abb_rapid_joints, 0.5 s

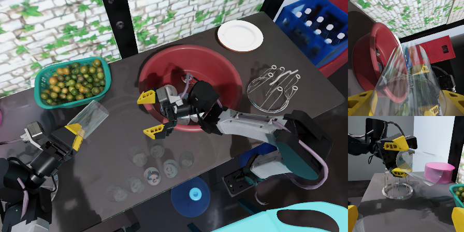R joints 27 86 43 50 -54 5, 291 -11 286, 16 98 9, 99 -16 1, 94. L joints 2 65 42 14 58 -64, 321 177 296, 55 -83 -8, -22 -24 94, 61. Camera 41 4 808, 37 -17 -91, -41 -91 0
T_ROB_R: MoveAbsJ [26.9,86.3,43.4,50.3,-53.5,5.0], vmax, fine, tool0;
T_ROB_R: g_MoveTo 93.5;
T_ROB_L: MoveAbsJ [1.5,65.1,41.8,14.5,58.1,-64.4], vmax, fine, tool0;
T_ROB_L: g_MoveTo 60.9;

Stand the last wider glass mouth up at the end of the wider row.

T_ROB_R: MoveAbsJ [23.2,89.8,39.7,66.1,-65.7,16.5], vmax, fine, tool0;
T_ROB_R: g_MoveTo 94.0;
T_ROB_L: MoveAbsJ [-16.6,78.3,38.7,46.2,69.5,-97.4], vmax, fine, tool0;
T_ROB_L: g_MoveTo 50.9;
